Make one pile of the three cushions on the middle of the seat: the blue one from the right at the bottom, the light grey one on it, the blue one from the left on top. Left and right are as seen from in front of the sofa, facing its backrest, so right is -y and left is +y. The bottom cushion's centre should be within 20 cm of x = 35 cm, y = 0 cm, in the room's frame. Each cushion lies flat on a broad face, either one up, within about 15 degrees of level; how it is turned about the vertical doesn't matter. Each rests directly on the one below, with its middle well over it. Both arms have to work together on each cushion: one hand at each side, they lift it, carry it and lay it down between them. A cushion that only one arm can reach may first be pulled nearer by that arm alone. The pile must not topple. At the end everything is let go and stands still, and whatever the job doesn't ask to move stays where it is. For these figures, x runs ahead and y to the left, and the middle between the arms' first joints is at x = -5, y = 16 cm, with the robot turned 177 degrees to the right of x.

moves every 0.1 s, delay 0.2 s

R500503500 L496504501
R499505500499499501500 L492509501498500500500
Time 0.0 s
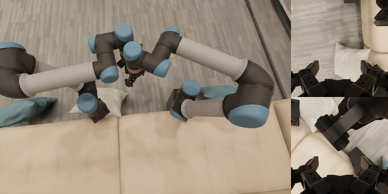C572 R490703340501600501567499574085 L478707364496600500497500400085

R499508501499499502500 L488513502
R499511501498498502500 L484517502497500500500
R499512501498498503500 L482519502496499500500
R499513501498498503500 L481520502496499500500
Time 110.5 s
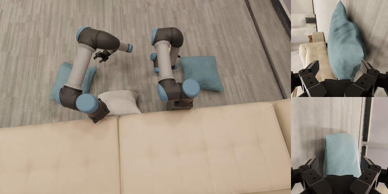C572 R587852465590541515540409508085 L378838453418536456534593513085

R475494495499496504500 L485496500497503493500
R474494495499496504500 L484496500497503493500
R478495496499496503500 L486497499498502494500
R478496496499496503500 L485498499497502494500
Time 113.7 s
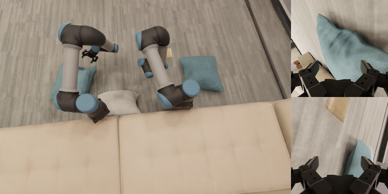C572 R544851453572562532554422532085 L353837452430561464569570484085

R477498494499496504500 L485501497498503494500
R475499494499496504500 L484501497498503493500
R474499493499496504500 L483501497498504493500
R474499493498496504500 L483501497498504493500
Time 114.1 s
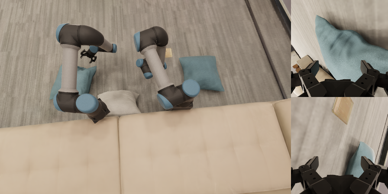C572 R540851451569564533554423534085 L351837452431563464572567481085

R474499493498495504500 L483501497498504493500
R474499493498495504500 L483501497497504493500
R478498495499496504500 L486501498498503495500
R478498495499496504500 L486501498498503495500
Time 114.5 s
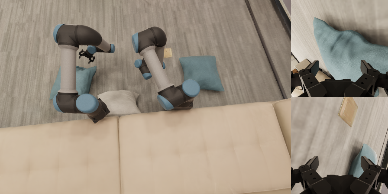C572 R534851449566567534556426537085 L347838451434567466575562477085

R478498495499496504500 L486500498498503495500
R476498494499496504500 L485500497498503494500
R475498493498496504500 L484501497498504493500
R474499493498495504500 L483501497498504493500
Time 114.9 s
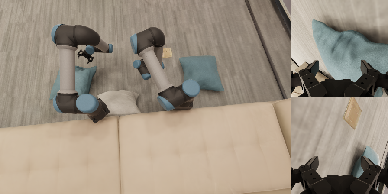C572 R529851448563569536557428540085 L344838451436569466577558473085

R474499493498495504500 L483501497498504493500
R474499493498495504500 L483501497498504493500
R473499493498495504500 L483501497498504493500
R478498494499496503500 L486501497498503495500
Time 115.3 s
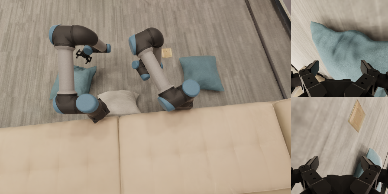C572 R524852446560571537557430543085 L341838451439572467579554470085

R478498494499496503500 L486501497498503495500
R478498494499496503500 L486501497498504495500
R476498493499496503500 L485501497498504494500
R475498493498496504500 L484501497499504494500
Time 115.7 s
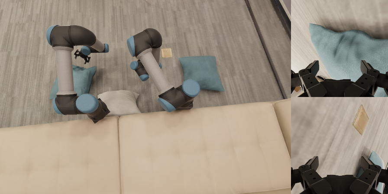C572 R519852445556573538557432546085 L337838451441574468580549466085

R474498493498496504500 L483501497499504493500
R473498493498496504500 L483501497499505493500
R473498493498495504500 L483501497498505493500
R473498493499495504500 L483501496498505493500
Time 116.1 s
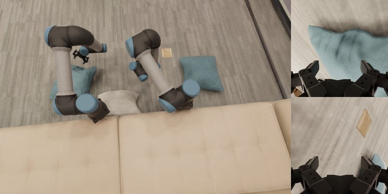C572 R513852443553576538558435549085 L334839450444577469581544462085

R478498495499496504500 L486501497498504495500
R478498495499496504500 L486501497499503495500
R477498495499496504500 L486501497499504495500
R475498495499496504500 L485500497499504494500
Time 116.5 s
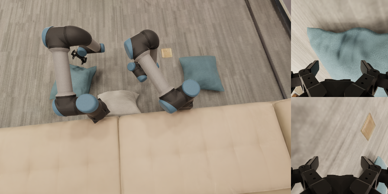C572 R509852441550577539558437552085 L331839450447579470582539458085

R473498494499496504500 L484500498499504494500
R473498494499496504500 L484500497499504494500
R472498494498496504500 L483501497499505493500
R472498494498495504500 L483501498499505493500
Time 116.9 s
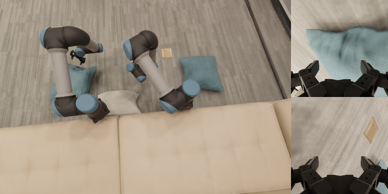C572 R503852439547579539558439555085 L328839449450581470582534454085

R472498494498495505500 L483501498499505493500
R477498495499496504500 L486500499499504495500
R477498495499496504500 L486500499499504495500
R477498495499496504500 L485500499500504495500
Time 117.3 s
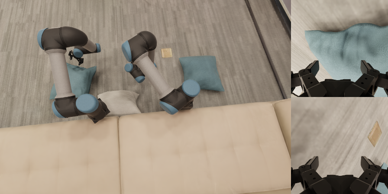C572 R498852438543581539557442558085 L325840448453583471582529450085

R475497495499496504500 L484500499500504495500
R473497494499496504500 L484500499500504494500
R472497494499496504500 L483500499500505494500
R472497493499495504500 L483500499499505494500
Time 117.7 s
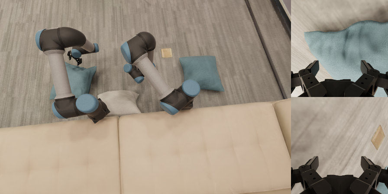C572 R493852436539583539557444560085 L322840448456585472581525447085

R472498493498495504500 L483500498499505494500
R472498493498495505500 L483501498499505494500
R477498495499496504500 L486501499500504495500
R477497495499496504500 L486501498500504495500
